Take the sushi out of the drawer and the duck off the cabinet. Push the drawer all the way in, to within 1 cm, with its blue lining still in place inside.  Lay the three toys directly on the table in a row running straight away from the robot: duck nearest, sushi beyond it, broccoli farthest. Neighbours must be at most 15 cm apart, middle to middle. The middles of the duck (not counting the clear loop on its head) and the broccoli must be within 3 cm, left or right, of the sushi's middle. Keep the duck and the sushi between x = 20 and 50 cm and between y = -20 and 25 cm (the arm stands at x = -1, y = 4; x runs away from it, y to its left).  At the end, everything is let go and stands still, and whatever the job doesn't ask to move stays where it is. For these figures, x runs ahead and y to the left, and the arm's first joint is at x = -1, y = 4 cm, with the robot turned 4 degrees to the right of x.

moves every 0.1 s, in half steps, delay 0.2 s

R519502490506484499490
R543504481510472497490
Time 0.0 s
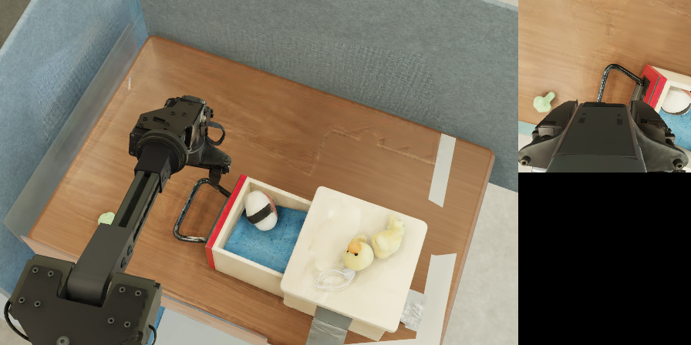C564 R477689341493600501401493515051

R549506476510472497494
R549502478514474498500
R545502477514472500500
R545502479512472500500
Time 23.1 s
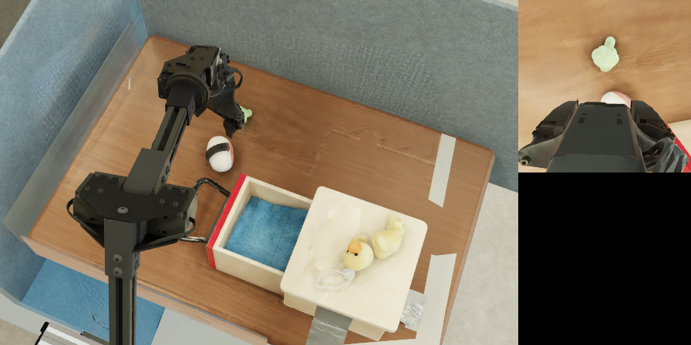C564 R482701367501600504419499559051

R462482463
R462496463498502498500
R456512450496506500500
R447518441
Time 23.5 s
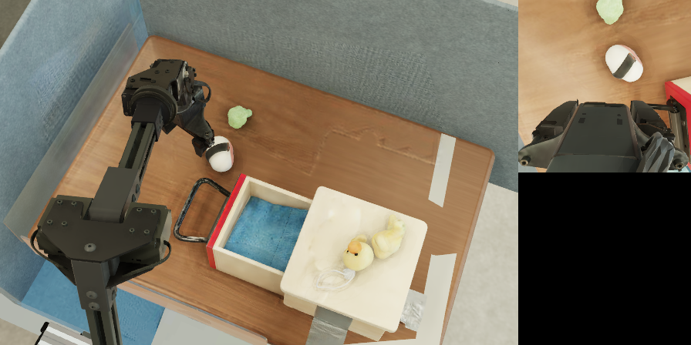C564 R473697357500600501421499561051

R463508461498500500500
R473524472498502498500
R475548471498504500500
R472560464494502499500
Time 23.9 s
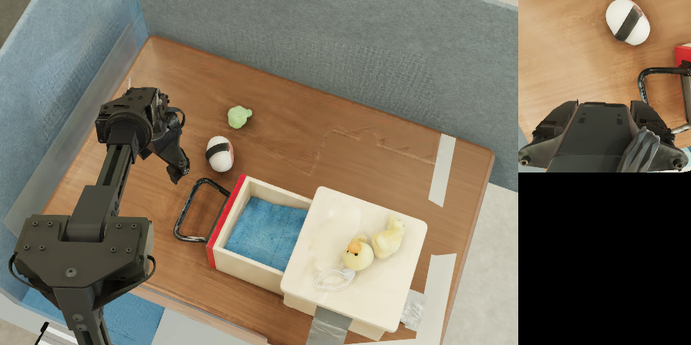C564 R466700349499600498422500563051

R494552469494502499500
R516548470494500499500
R540528469
R557514467
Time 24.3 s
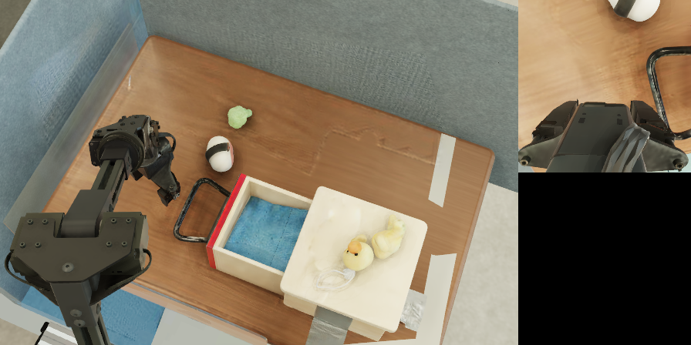C564 R462710345498600500425499566051

R568504468
R577502461496504498500
R554500472
R547498476
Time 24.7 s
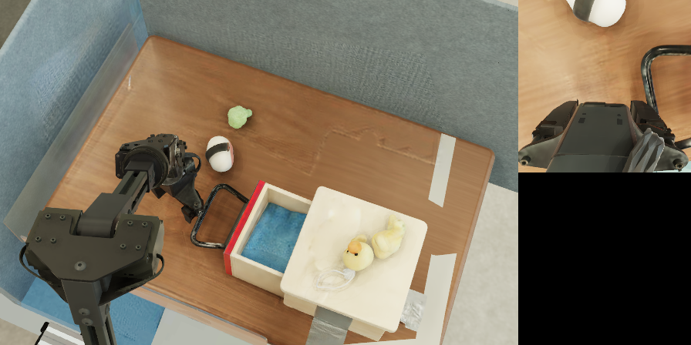C564 R472713340498600498423500564051

R548500474
R552498474
R535500480
R526500483
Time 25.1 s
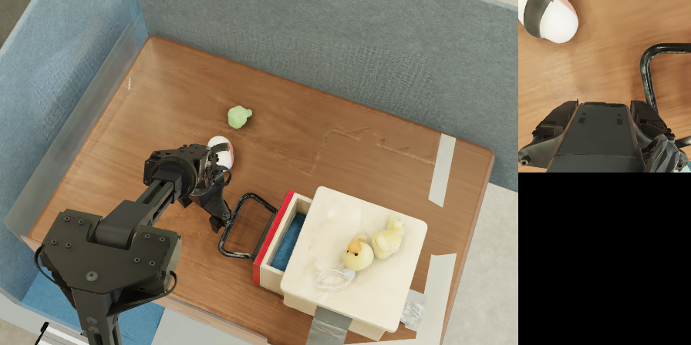C564 R481713336499600498424500565051

R526500483
R529500481
R524500483
R522500487
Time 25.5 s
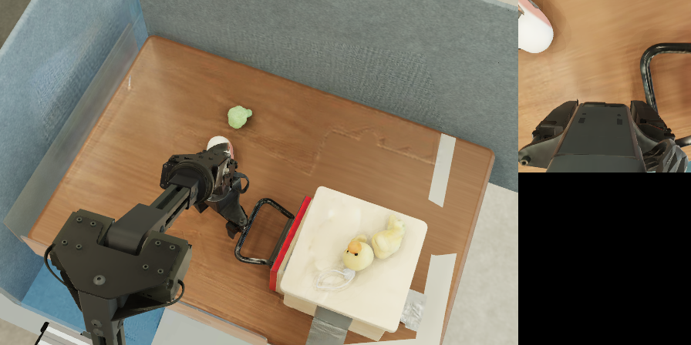C564 R486713334499600498424501565051

R520500486
R520500486
R518500486
R516500486
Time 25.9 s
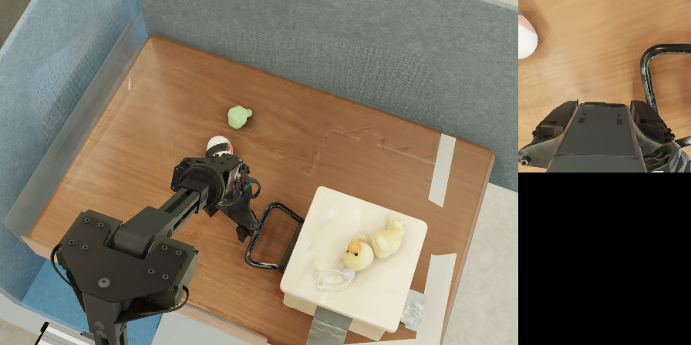C564 R488713333499600498424501565051

R509500489
R505500493
R505500493
R503500492
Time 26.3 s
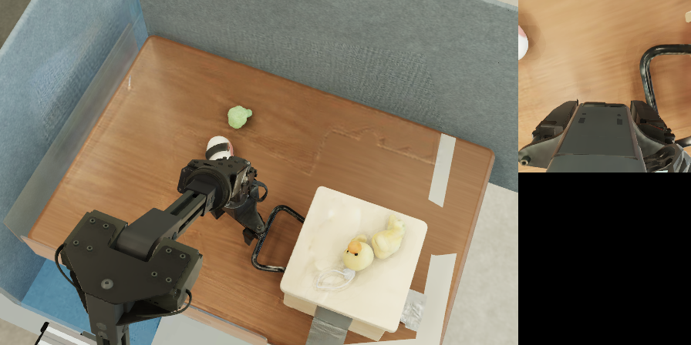C564 R491713332499600498424501565051

R503500492
R503500494
R502500496
hold
hold
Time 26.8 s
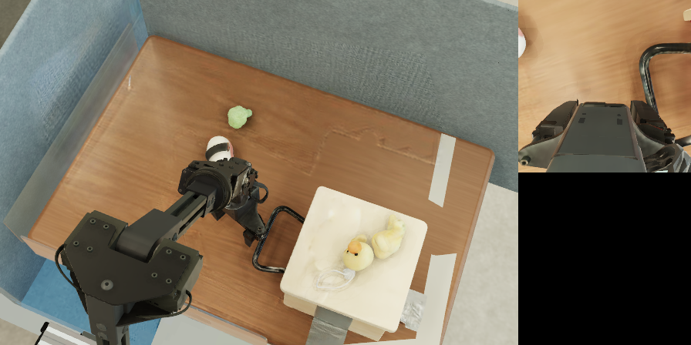C564 R491713332499600497425501566051

R519456492500506500500
R536412486500512500500
R554388489502516498500
R563386494506516497500
R559394493506514499500
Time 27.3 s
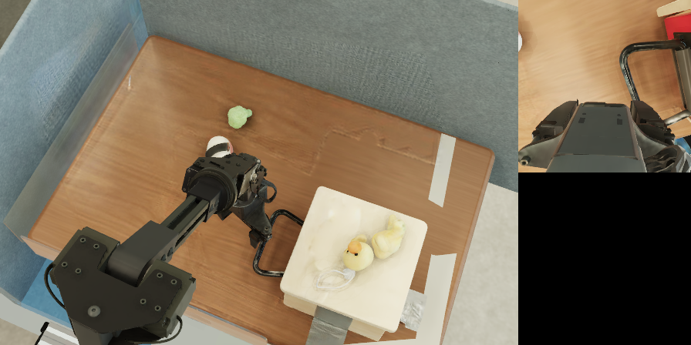C564 R493707329498600495426502568050

R564398488504514499500
R579410484504514499500
R587424479504512499500
R584454476502512498500
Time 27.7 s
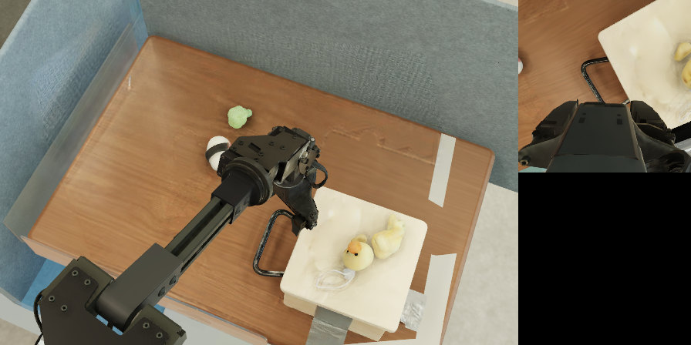C564 R506686326498600496434502575051

R573478481502512500500
R563494484500508502500
R545494492500506502500
R531508496500506502500
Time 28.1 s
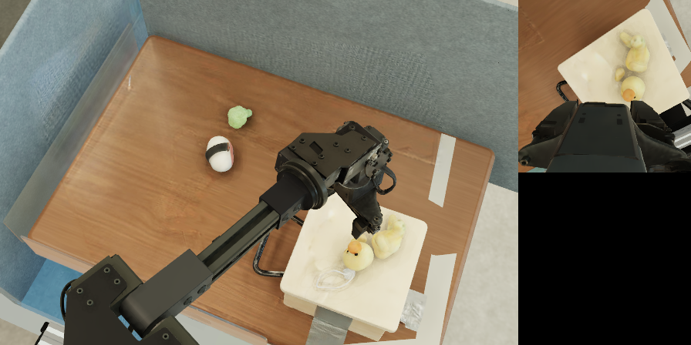C564 R525674321501600498441502581051

R524522499
R522524501500502502500
R520518502
R515514506502502500500
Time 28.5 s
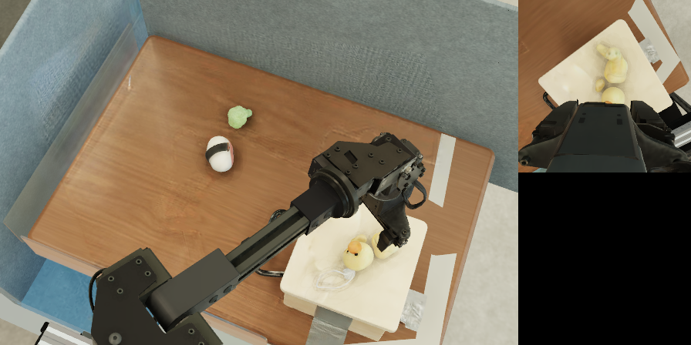C564 R531676318498600496444502583051

R513512506
R511510505
R511510507502500500500
R511510507502502500500
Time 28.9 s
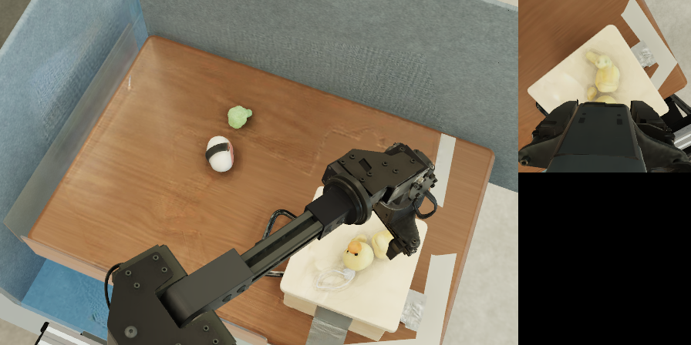C564 R534679316498600496446502584051

R511508507
R505504509
R502500512
R500500512
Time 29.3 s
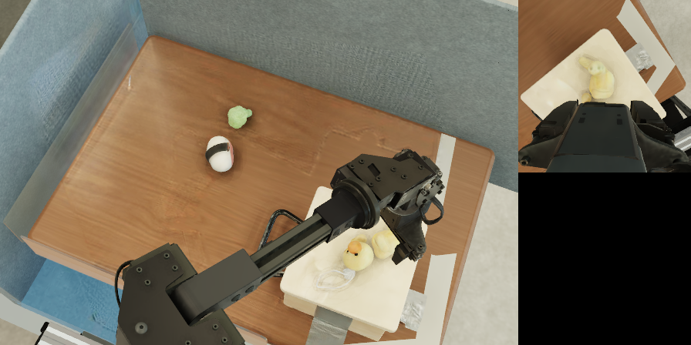C564 R536680316498600496448502585051

R500500512
R500500512
R500500512
R499500508
R499500506
R498500504
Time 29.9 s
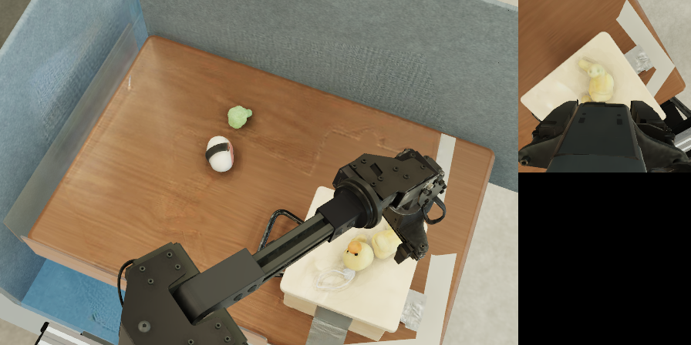C564 R537680316498600496448502585051

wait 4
R496520503
R493532505
R490536503
R490524503
R492520501
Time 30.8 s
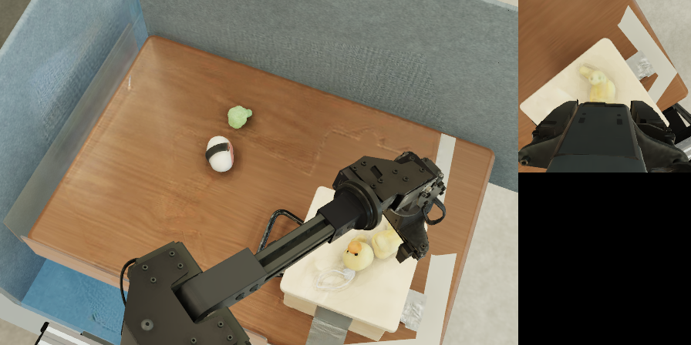C564 R538682317500600498448502585051

R494522501
R494524499
R492520499
R492520499
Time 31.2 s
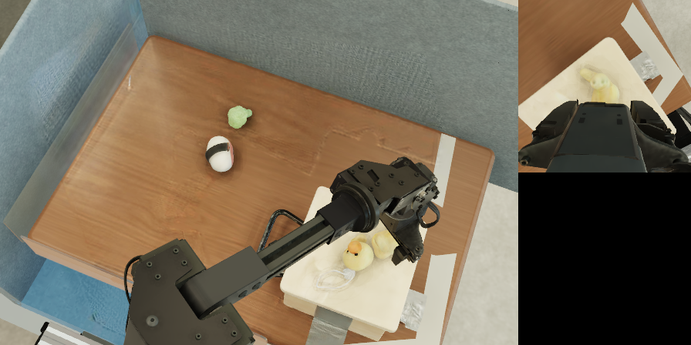C564 R537687318500600498447502585051

R494520499
R494520499
R494514499
R492508497
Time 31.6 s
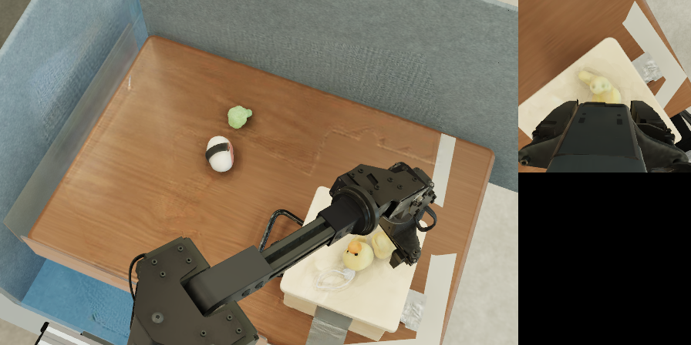C564 R537690318500600498447501585051

R494504499
R494504499
R496502500
R494504497
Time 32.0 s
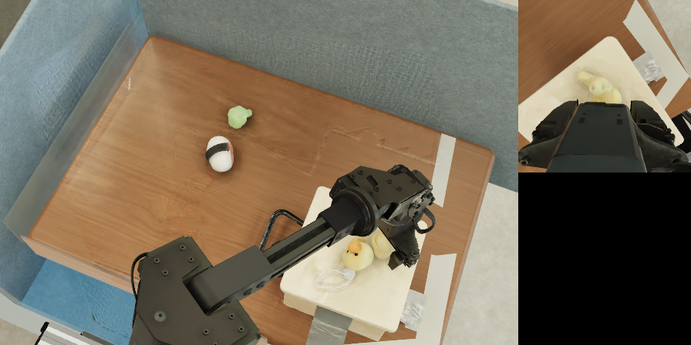C564 R537691318499600498447502585051

R496504500
hold
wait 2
R498500500500498498460
R500500500500498500460
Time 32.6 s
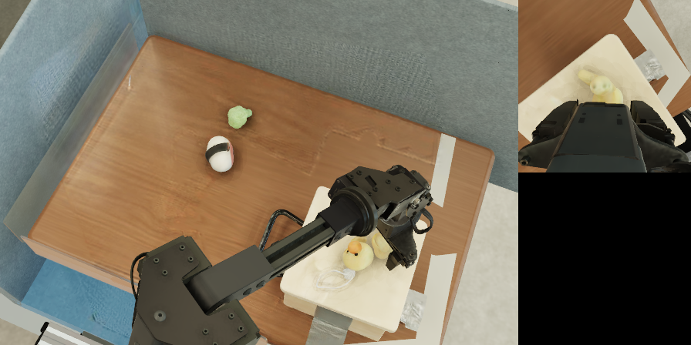C564 R536691318499600497447502585051

R500500500500500500463
R500498500500500500480
R500498498500500500480
R500498500500500500480
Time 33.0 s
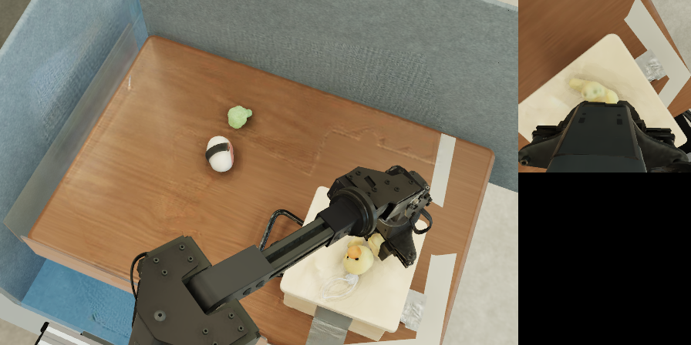C564 R536692318499600498447502585021

R502458500
R502418500
R506438503
R506472503503498494490
R502494500
